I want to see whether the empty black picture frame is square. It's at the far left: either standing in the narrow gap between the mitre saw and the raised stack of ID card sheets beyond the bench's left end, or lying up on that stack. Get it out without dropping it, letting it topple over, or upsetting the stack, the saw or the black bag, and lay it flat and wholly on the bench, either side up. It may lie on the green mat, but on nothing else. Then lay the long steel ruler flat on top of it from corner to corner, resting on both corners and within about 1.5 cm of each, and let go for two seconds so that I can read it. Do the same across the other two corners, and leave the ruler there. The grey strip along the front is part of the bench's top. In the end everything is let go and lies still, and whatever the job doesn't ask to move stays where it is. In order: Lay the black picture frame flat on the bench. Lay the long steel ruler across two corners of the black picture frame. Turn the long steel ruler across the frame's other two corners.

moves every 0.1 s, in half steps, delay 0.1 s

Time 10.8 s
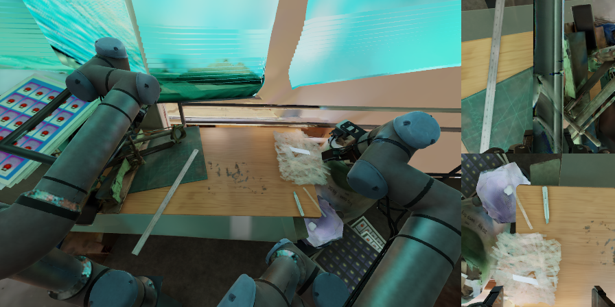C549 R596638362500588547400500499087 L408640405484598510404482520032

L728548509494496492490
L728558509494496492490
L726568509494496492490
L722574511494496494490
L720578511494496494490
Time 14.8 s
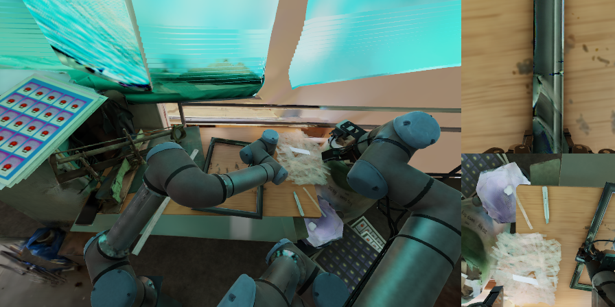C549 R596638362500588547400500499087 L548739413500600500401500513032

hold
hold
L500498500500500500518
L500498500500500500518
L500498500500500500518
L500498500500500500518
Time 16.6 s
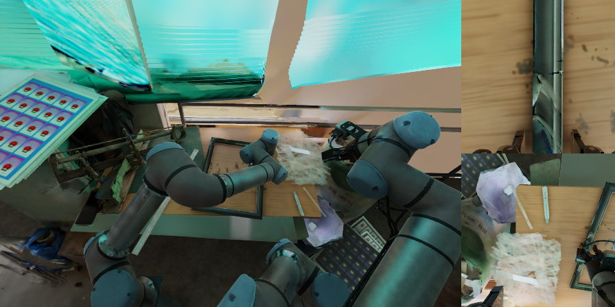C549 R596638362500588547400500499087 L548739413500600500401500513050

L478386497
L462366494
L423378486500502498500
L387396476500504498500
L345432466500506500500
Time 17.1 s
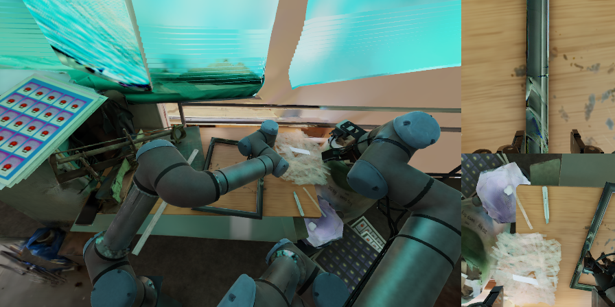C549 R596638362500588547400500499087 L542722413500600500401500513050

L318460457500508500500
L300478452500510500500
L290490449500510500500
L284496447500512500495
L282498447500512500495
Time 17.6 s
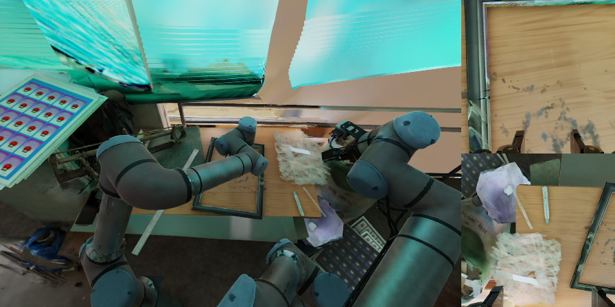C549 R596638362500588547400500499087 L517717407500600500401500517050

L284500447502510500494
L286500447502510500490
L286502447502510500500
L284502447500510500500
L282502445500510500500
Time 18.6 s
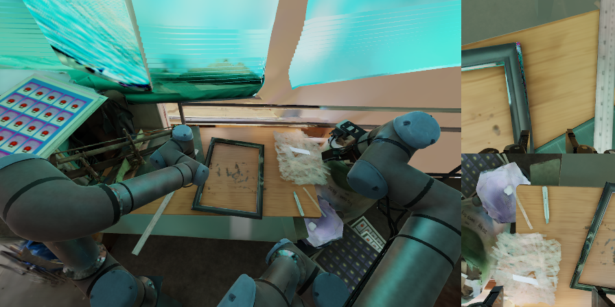C549 R596638362500588547400500499087 L452718392500600500404500528040

L348564460500506500500
L380590466
L417598476
L443602481
L465582488
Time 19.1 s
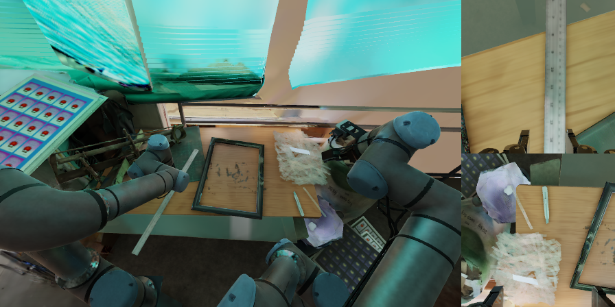C549 R596638362500588547400500499087 L431727387500600500405500531040

L480562491
L488540493
L494524496
L496514496
L498508496
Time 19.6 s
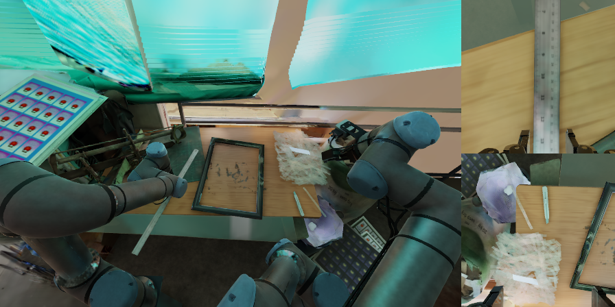C549 R596638362500588547400500499087 L427736386500600500405500531040

L498504496
L500502498
L500502498
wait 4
L500502500
L500504500
L502504500
L502506500
L502506500
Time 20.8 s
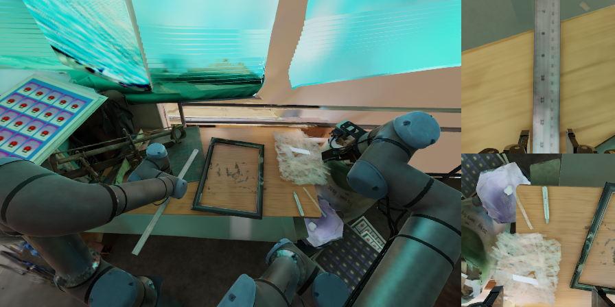C549 R596638362500588547400500499087 L427737386500600500405500531040

L502506500
L500508500
L500508500
L500508500
L500508500
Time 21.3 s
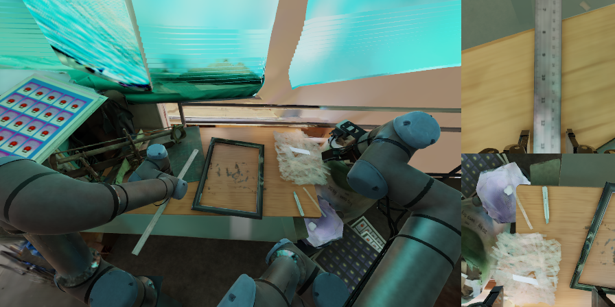C549 R596638362500588547400500499087 L427738386500600500405500531040

L500508500
L500508500
L500508500
L500508502
L500508502
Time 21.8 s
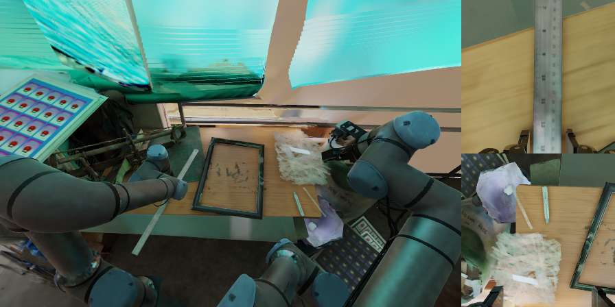C549 R596638362500588547400500499087 L427739386500600500405500531040

L500508500
L500508500
L500508500
L500508500
L500500500
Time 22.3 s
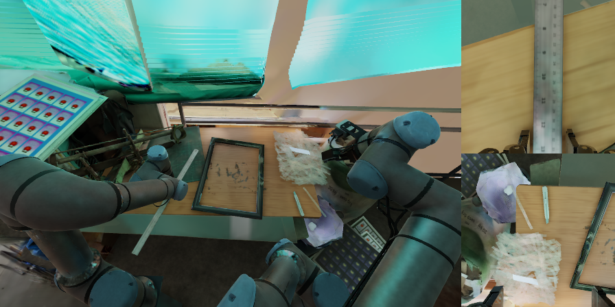C549 R596638362500588547400500499087 L428740386500600501405500531040

hold
L500498500
L500496500
hold
L500498502500500500481
L500498502502500500482
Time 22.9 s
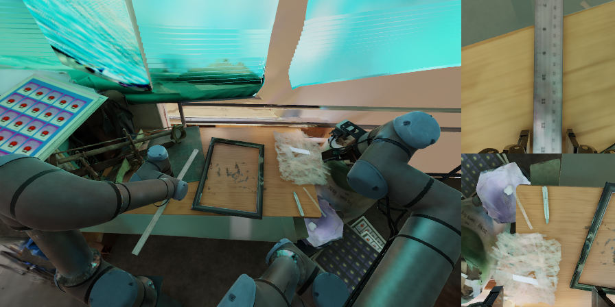C549 R596638362500588547400500499087 L427740386500600500405500531040

L502498502502500500482
L502498502
L500500500500500500492
L500502500500500500492
L500502500500500500492
hold
L500492500
L498482498
L498456498
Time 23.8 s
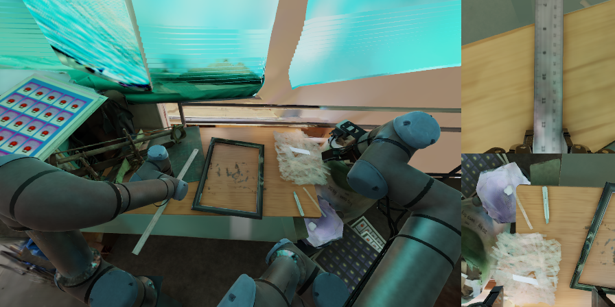C549 R596638362500588547400500499087 L428739386500600501405499531030

L500430500
L516416509500502500490
L529410513500504500490
L573426530500510500490
L610444542500516500490
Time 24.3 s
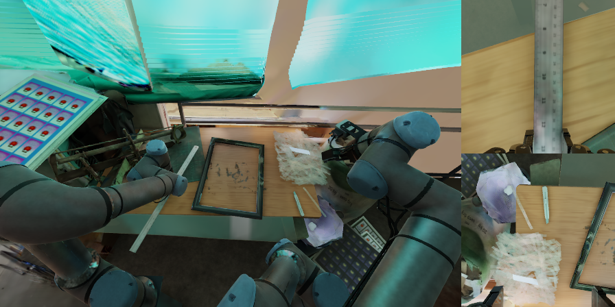C549 R596638362500588547400500499087 L430729387499600500405499532030

L643464555500522498490
L667480562500526498490
L683490567500528500490
L691496570500528500490
L697498572500528500490
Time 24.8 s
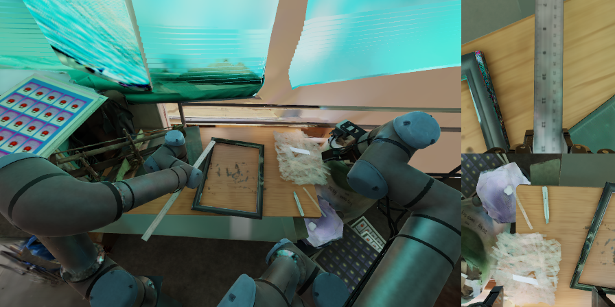C549 R596638362500588547400500499087 L452725396500600501410500543030

L699500572500530500490
L701500572500530500490
L701500572498530500490
L699500572498530500490
L697500572498530500490
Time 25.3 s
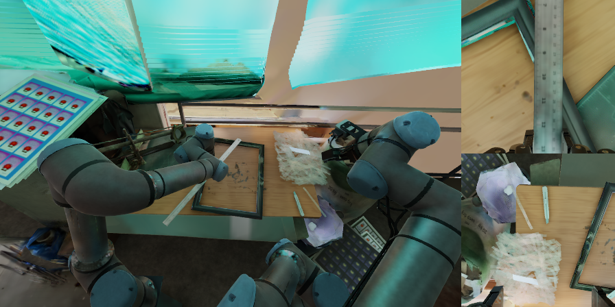C549 R596638362500588547400500499087 L482725407500600501418500557030

L677512563500526500490
L657524556500524500490
L614542540500516500490
L577558528500512500490
L545558516500506500490
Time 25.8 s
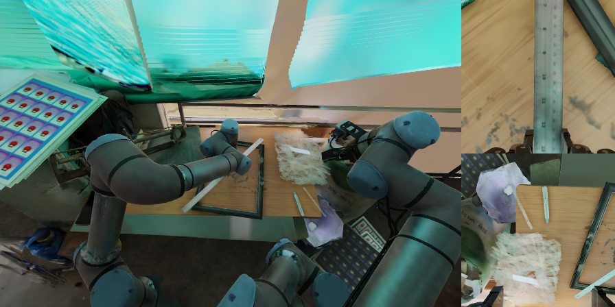C549 R596638362500588547400500499087 L504727415500600500424500565030

L526554509
L514542505
L506532502
L504520502
L500514500
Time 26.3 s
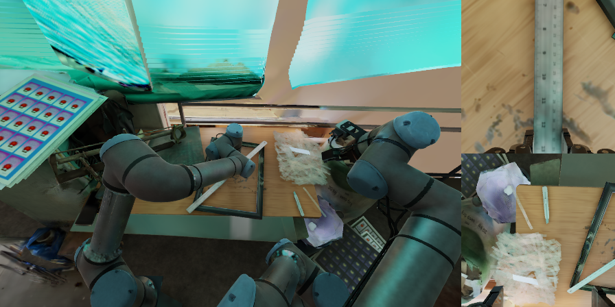C549 R596638362500588547400500499087 L508734416501600501426500567030

L500510500
L500506500
L500506500
L500504500
hold
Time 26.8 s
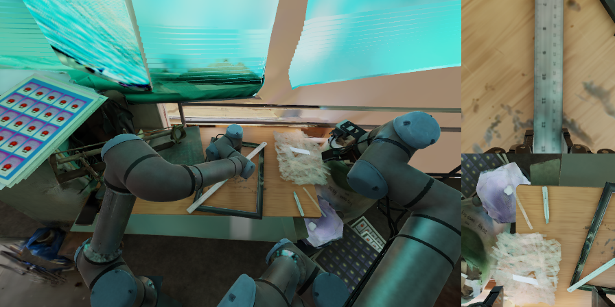C549 R596638362500588547400500499087 L508735416501600501426500567030

hold
hold
hold
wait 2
L500498500500500500518
L500498500500500500518
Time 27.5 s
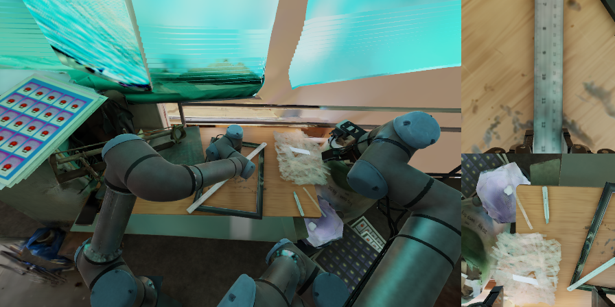C549 R596638362500588547400500499087 L508736416500600500426500567030

L500498500500500500518
L500498500500500500518
L500500500500500500510
hold
hold
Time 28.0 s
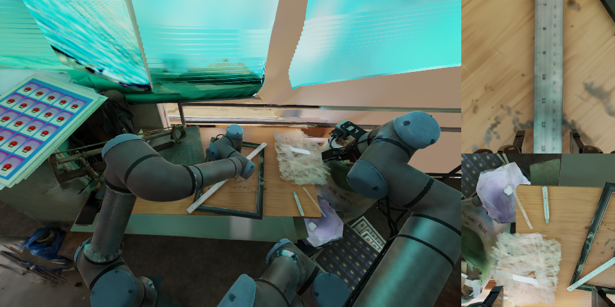C549 R596638362500588547400500499087 L508735416500600500426500567048

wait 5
L500486500
L500472500
L500440500
L500410500
L500406500
L500412500
L500436500
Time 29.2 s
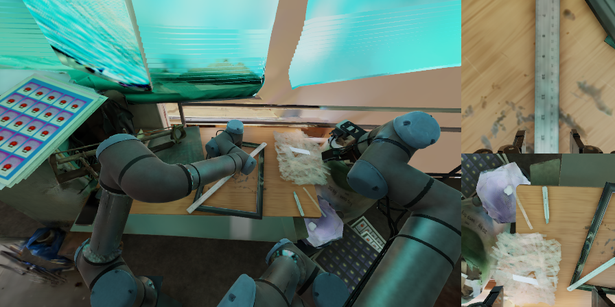C549 R596638362500588547400500499087 L508727416500600500426500567048

L500458500
L500476500
L500486500
L500492500
hold
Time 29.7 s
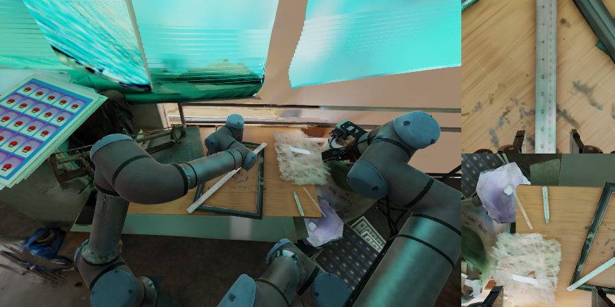C549 R596638362500588547400500499087 L508720416500600500426500567048

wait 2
L500504500
L500504500
L500504500
L500504500
L500504500
L498504498
L498504498
L498504498
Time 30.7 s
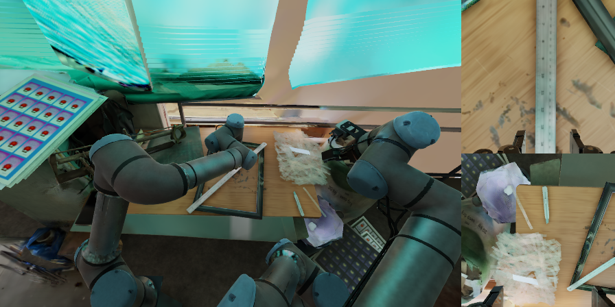C549 R596638362500588547400500499087 L508720417501600500426500567048

hold
hold
hold
hold
hold
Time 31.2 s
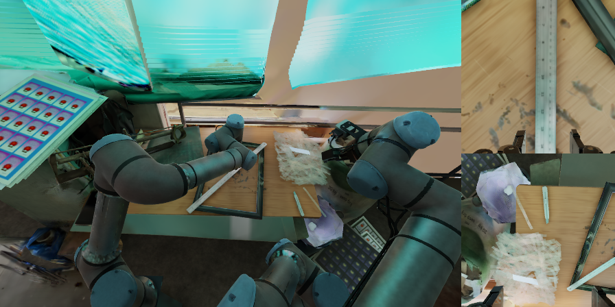C549 R596638362500588547400500499087 L508720416500600500426500567048

hold
hold
hold
hold
hold
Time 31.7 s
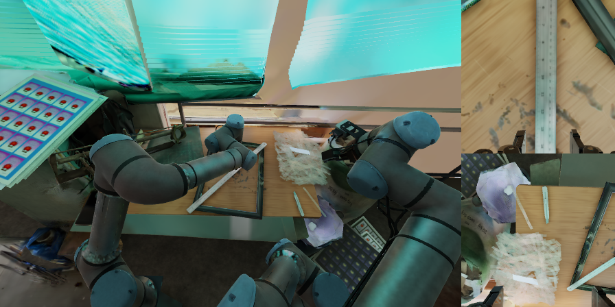C549 R596638362500588547400500499087 L508720416500600500426500567048

hold
hold
hold
hold
hold
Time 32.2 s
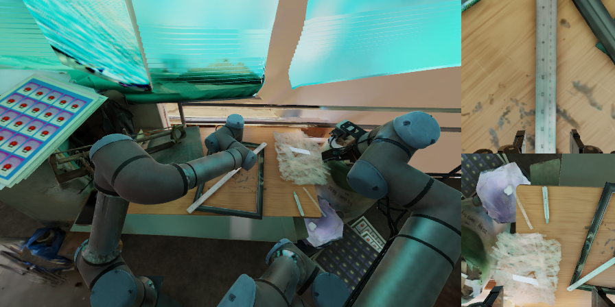C549 R596638362500588547400500499087 L508720416500600500426500567048

hold
hold
hold
L502512502
L502524502
L500552500
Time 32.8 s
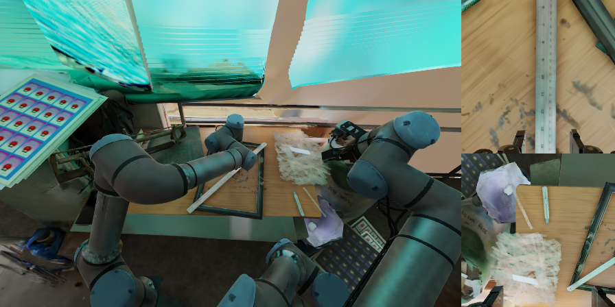C549 R596638362500588547400500499087 L508720416500600500426500567048

L500580500
L498592498
L498596498
L498580498
L498564498500500500495
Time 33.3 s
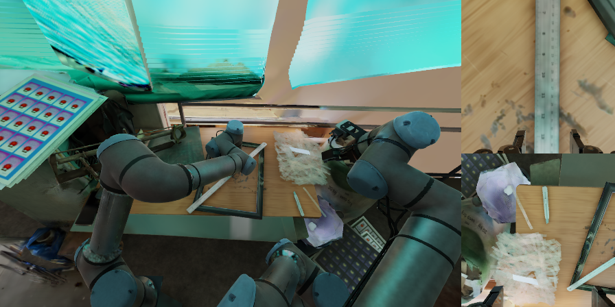C549 R596638362500588547400500499087 L509730417501600501426500567048

L498542498500500500474
L498526498498500500473
L498516498498500502473
L498510498498500502477
L498508498498500502491
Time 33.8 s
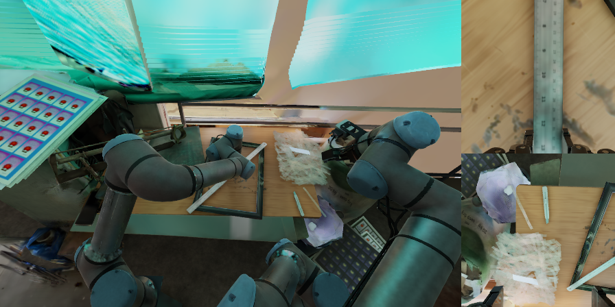C549 R596638362500588547400500499087 L509736417501600501426500567031

L496508498500500502492
L496508498500500500491
L496508498
L496508498
L496508496
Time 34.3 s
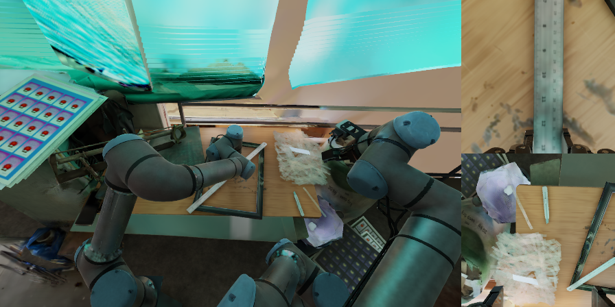C549 R596638362500588547400500499087 L509736417501600501426500567031

L496508496
L496508496
L496508496
L496508496
L496508496
L496508496
L496508496
L496508496
L496508496
L496500496
L496492496
L496476496498498502490
L496460496498496502490
L498456500498478502490
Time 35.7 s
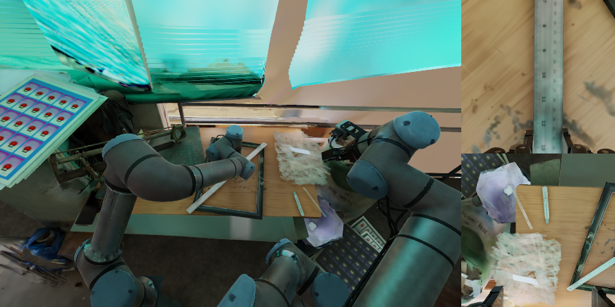C549 R596638362500588547400500499087 L508736416501600500426500567031

L502458504500460500490
L502472504500440500490
L502482504500424500490
L502488504500414500490
L502492504500408500490
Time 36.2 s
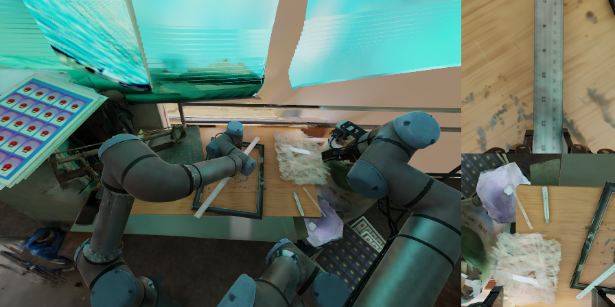C549 R596638362500588547400500499087 L508731417500600500413500549031

L502494504500404500490
L502496506500402500490
L502498506500404500490
L502500506500404500490
L502504504500408500490
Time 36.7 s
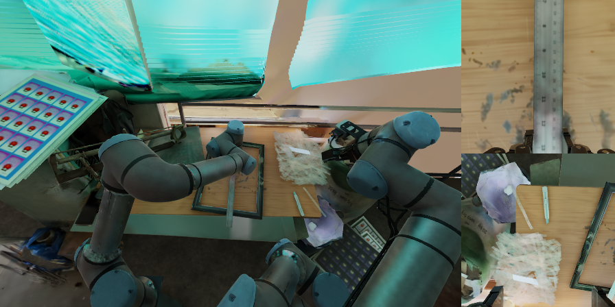C549 R596638362500588547400500499087 L509730417500600500400500502031

L500506504500410500490
L500516504500428500490
L500524504500446500490
L500534502498466500490
L498542500498482500490
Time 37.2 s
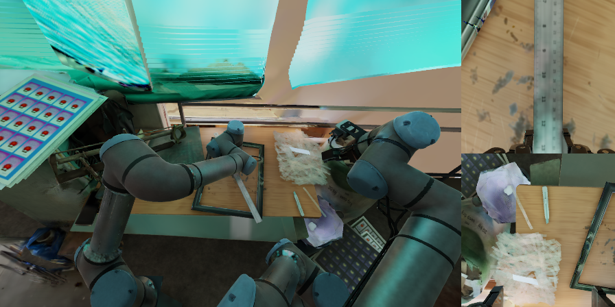C549 R596638362500588547400500499087 L509731418500600501408500461031

L496540498498490502490
L496536498
L496526498
L498518500
L498512500
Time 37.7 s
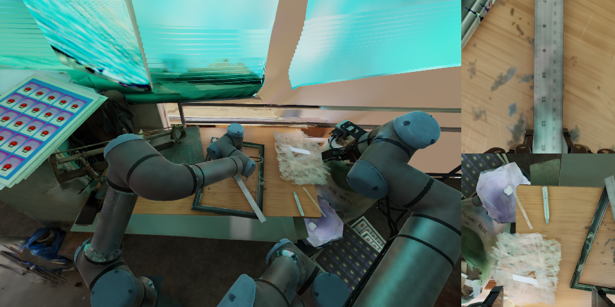C549 R596638362500588547400500499087 L509735418500600500410500456031

L498510498
L498508498
L498506498
L498504498
L498504498
L498504498500500500524
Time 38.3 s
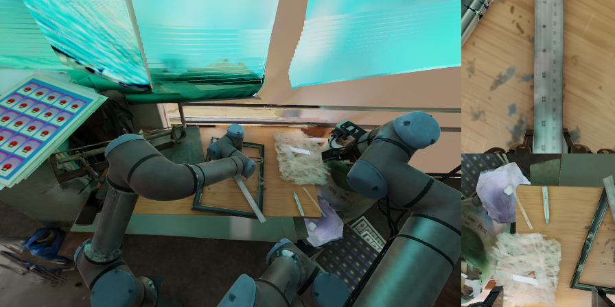C549 R596638362500588547400500499087 L509736418500600500410500456031

L498504498500500500524
L498504498500500500524
L498504498500500500524
L500500500500500500516
hold
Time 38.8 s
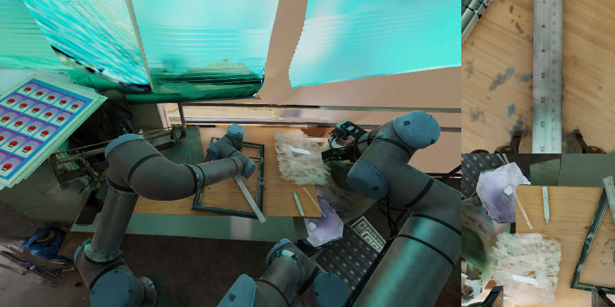C549 R596638362500588547400500499087 L509737418500600500410500456054

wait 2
L500482500
L500466500
L498430500
L498396500
L473372487
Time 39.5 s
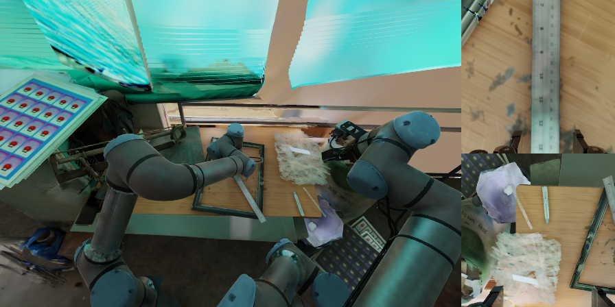C549 R596638362500588547400500499087 L509732418499600500410499456055

L445360473
L410354457
L381354444
L363356435
L351356428
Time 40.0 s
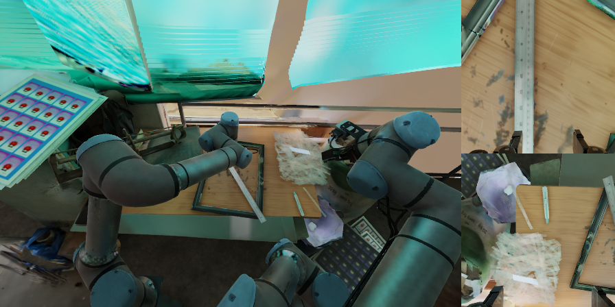C549 R596638362500588547400500499087 L500714413500600500410500456055

L367374435
L383392442
L418424460
L447450473
L471472487
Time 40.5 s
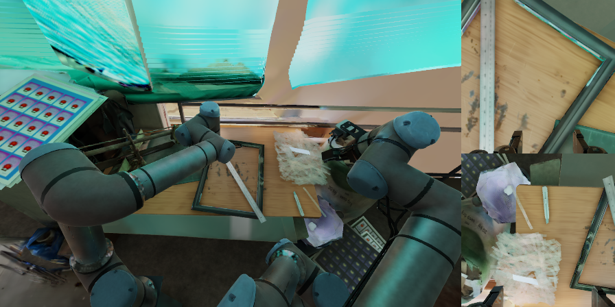C549 R596638362500588547400500499087 L482697404500600500410500456055

L484484493
L492490496
L494494498
L496496500
hold
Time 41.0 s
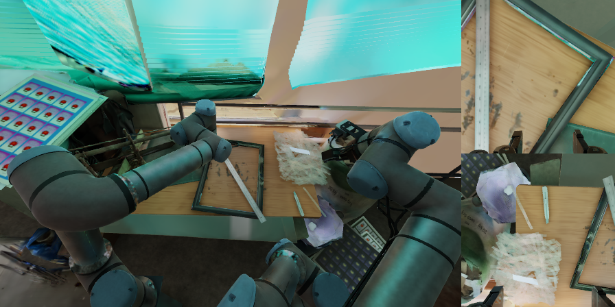C549 R596638362500588547400500499087 L479694403500600500410500456055

hold
hold
hold
hold
hold
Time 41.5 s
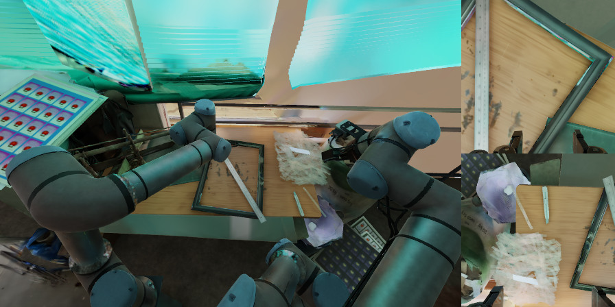C549 R596638362500588547400500499087 L479694403500600500410500456055

hold
hold
hold
hold
hold
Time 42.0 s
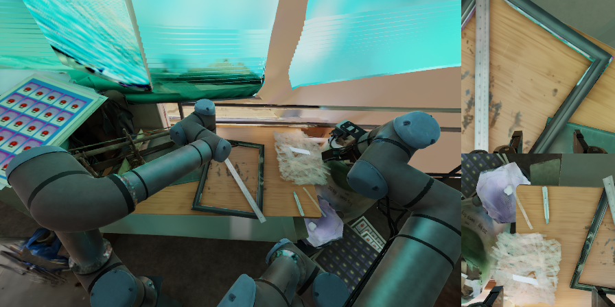C549 R596638362500588547400500499087 L479694403500600500410500456055

hold
hold
hold
hold
hold
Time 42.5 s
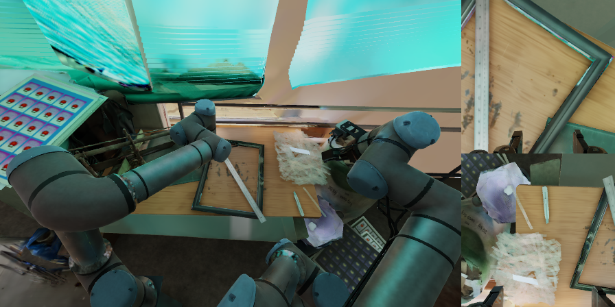C549 R596638362500588547400500499087 L479694403500600500410500456055

done
